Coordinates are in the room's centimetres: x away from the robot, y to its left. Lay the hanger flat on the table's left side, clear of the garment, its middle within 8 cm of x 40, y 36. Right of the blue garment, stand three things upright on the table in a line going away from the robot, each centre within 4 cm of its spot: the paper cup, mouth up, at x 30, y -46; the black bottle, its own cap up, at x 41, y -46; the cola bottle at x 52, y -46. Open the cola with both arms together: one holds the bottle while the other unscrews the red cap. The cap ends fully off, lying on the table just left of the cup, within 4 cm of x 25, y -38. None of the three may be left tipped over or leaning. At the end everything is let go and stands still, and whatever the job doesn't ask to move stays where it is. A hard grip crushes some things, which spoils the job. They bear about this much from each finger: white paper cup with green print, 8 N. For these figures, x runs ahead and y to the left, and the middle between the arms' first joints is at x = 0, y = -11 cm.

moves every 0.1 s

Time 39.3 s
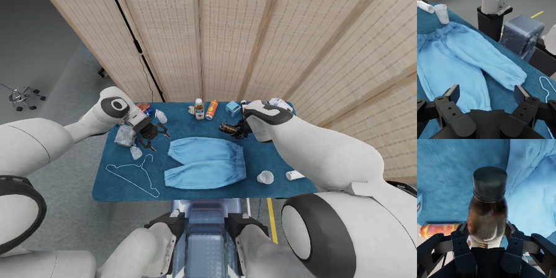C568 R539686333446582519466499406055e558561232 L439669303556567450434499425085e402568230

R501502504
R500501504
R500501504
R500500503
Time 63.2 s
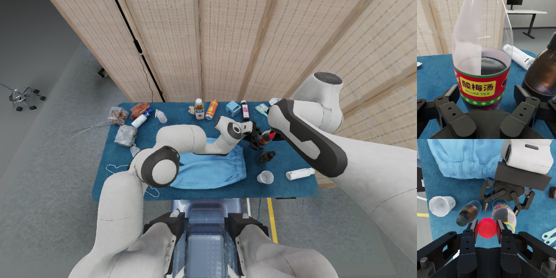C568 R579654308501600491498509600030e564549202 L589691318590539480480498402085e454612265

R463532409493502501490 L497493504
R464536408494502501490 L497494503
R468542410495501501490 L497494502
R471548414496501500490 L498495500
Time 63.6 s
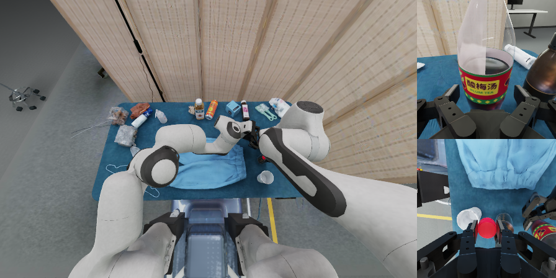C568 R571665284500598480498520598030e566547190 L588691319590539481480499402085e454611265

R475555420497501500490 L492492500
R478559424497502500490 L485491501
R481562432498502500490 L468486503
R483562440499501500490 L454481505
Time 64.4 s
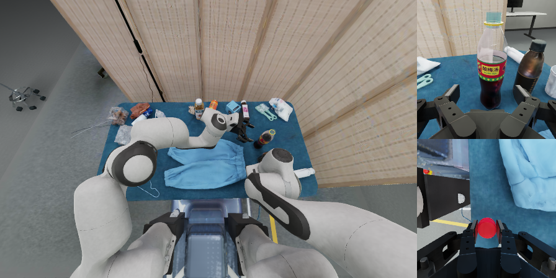C568 R565698254500597474498526597030e565548193 L568681326591538482480501402085e439602265

R497550494 L477491491
R497542496 L490496489
R498531497 L498499489
R499523499 L501500491
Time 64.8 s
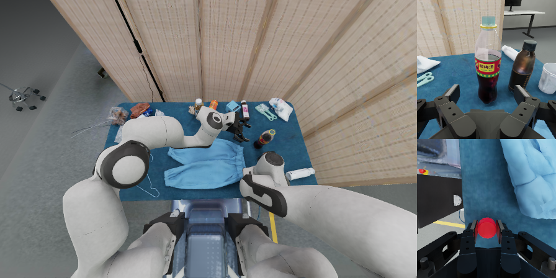C568 R565709252501596473499527596030e561550207 L564679325590538481479500402085e436598263

R498514500 L501501493
R498509500 L500500496
R497505500
R496504499
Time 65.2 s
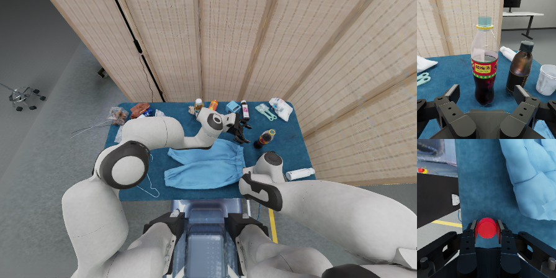C568 R565711253501596472499528596030e560551211 L564679323590538480479499402085e436598263

R496504499502501501515 L498500502
R496504498502501501515 L498501502
R496504497501501501515 L499502502
R497503496500500501509 L500502501
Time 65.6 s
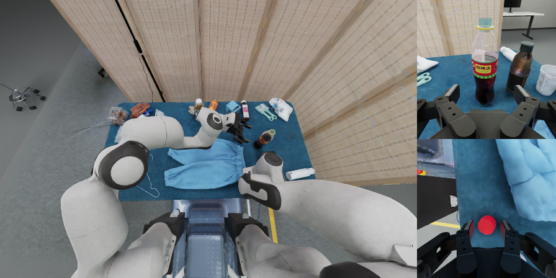C568 R564712253500596474499526596044e560551211 L564679324591538481480499402085e436597263

R498502496 L500502501
R499500498 L500502501
hold
hold
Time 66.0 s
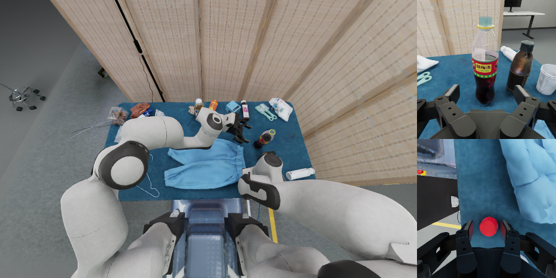C568 R564712252500596473499527596045e560551211 L563679324590538481480499402085e436597263

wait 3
R500492502
R500485504
R500470508
R501456510
R502438513
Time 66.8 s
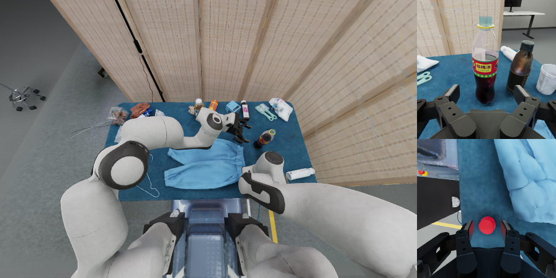C568 R563707255499596473497527596045e562550205 L563679324590538481480499402085e436597263

R504426514
R506420514501503498500
R507419512501503498500
R508433507501502497500
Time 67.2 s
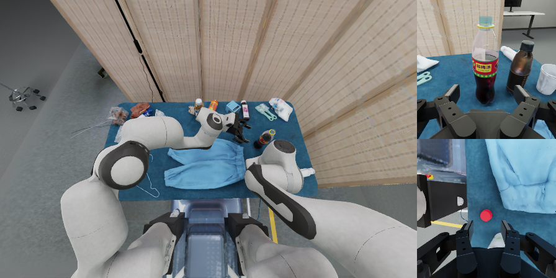C568 R562686260497597474497526597045e566547187 L563679324590538481480499402085e436597263

R508448503500502497500
R509469499499502496500
R510484496498502495500
R511492495497502495500
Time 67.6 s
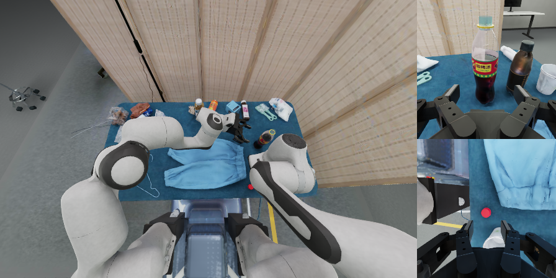C568 R561677262496597476497524597045e569548178 L563679324590538481480499402085e436597263

R511495495497502495500
R511495495497502495500
R511495496497502495500
R509495497498501496500
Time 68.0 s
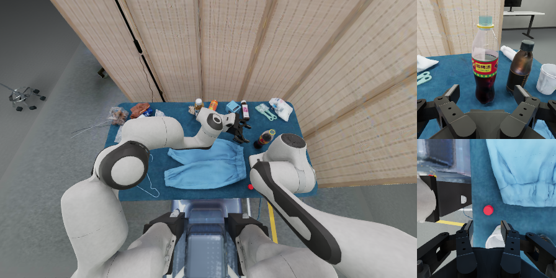C568 R563677261499597474499526597045e569548178 L563679324590538481480499402085e436597263

R505496499
R502497500
hold
hold
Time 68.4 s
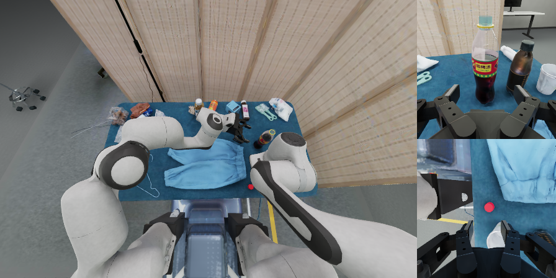C568 R564676261500596474500526596045e568548178 L563679324590538481480499402085e436597263

hold
hold
hold
hold
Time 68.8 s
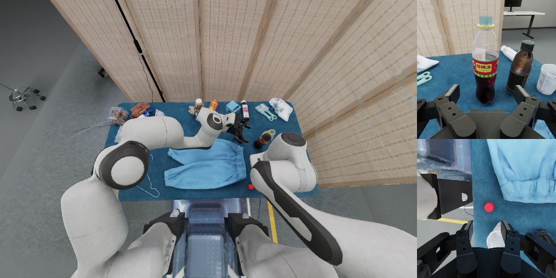C568 R564676261500596474500526596045e568548177 L563679324590538481480500402085e436597263

hold
hold
hold
hold
